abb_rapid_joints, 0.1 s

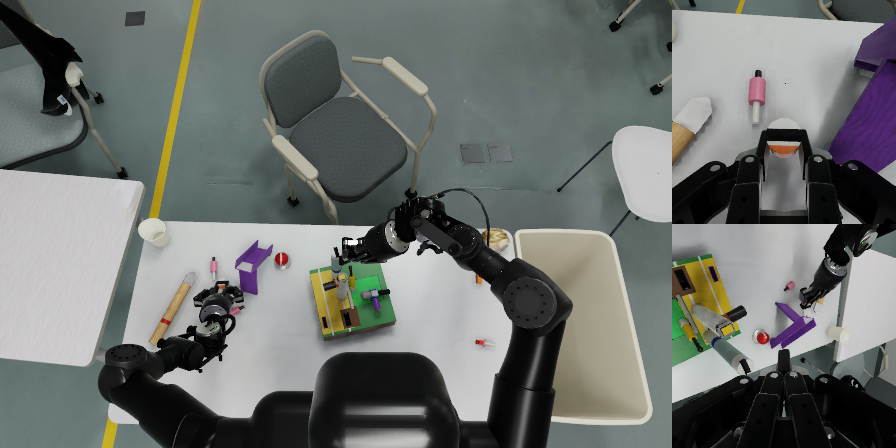R joints 110 -16 -25 64 18 46 -25, 386 34 370, -5 62 -78, -2 78 62, 0. L joints -38 42 -2 -80 -96 -13 -33, 397 383 57, 69 14 -71, 17 -99 -3, 28. Camera 28 29 1372, 41 3 -91, 6 -100 0
T_ROB_R: MoveAbsJ [110.4,-16.5,-24.8,64.0,17.5,46.3,-24.6], vmax, fine, tool0;
T_ROB_R: g_MoveTo 0.0;
T_ROB_L: MoveAbsJ [-37.8,42.1,-1.7,-79.6,-95.9,-13.3,-33.2], vmax, fine, tool0;
T_ROB_L: g_MoveTo 27.9;

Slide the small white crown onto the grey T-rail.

T_ROB_L: MoveAbsJ [-40.7,52.0,0.9,-87.6,-91.0,-8.7,-29.3], vmax, fine, tool0;
T_ROB_L: g_MoveTo 0.0;
